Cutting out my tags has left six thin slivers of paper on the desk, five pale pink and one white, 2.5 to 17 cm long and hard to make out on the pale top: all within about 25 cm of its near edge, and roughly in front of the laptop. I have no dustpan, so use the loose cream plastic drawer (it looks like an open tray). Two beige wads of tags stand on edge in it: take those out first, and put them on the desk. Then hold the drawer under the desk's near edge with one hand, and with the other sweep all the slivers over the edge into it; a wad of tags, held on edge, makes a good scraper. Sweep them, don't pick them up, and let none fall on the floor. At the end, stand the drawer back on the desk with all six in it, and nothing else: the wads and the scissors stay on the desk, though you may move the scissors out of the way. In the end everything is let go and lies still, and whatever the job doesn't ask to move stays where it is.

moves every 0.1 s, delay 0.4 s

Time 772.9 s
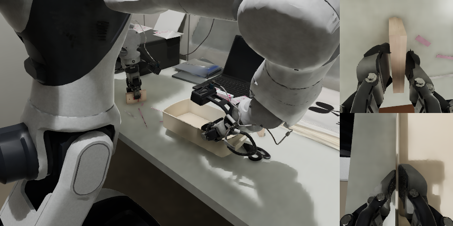C529 R521607407447567552569498572003e531508322 L462620500508600505546501411016e386537523

R489499472501502499498e481486488 L498502499
R487501464499503500498e479482488 L498502499
R484500463 L498502499
R484500464 L498502499
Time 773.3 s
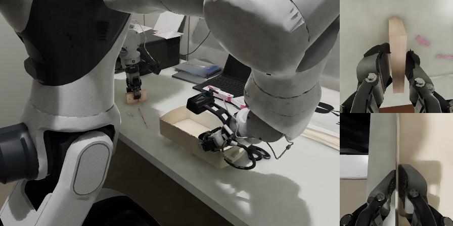C529 R518607396448567554571498570003e521506315 L462620500508600505546501411016e386537523

R483500466500501500498 L498502499
R481500467 L498502499
R479500466 L498502499
R478500466e491481499 L498502499
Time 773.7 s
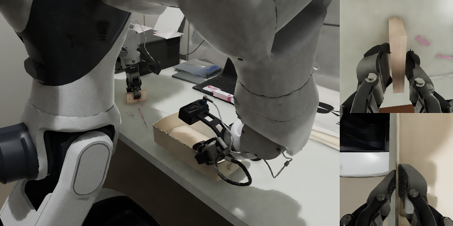C529 R513607383450567555573498569003e513501311 L462620500508600505546501411016e386537523

R486501479e498487501 L498502499
R485501478 L498502499
R482500474 L498502499
R475500466 L498502499
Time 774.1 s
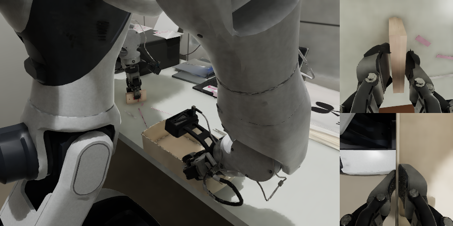C529 R504606369451566557573496568003e506495308 L462620500508600505546501411016e386537523

R483500478 L498502499
R484502479e501492502 L498502499
R481503474e502492502 L498502499
R475503468 L498502499
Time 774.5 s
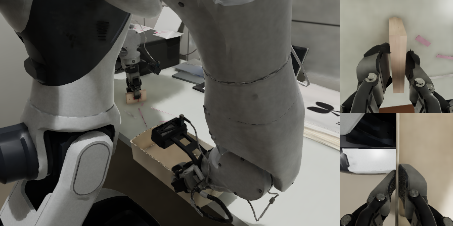C529 R499606361451566556573496569003e504491308 L462620500508600505546501411016e386537523

R481515476 L498502499
R486527482 L498502499
R492523489 L498502499
R495525494e523521506 L498502499
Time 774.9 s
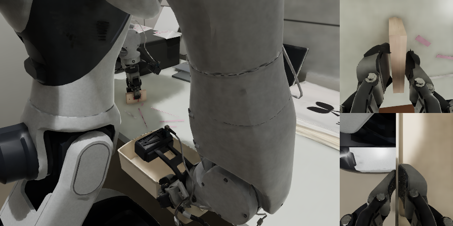C529 R491607351451567556573497568003e504489309 L462620500508600505546501411016e386537523

R498532498e532528511 L498502499
R497537497 L498502499
R498523497 L498502499
R499523498 L498502499
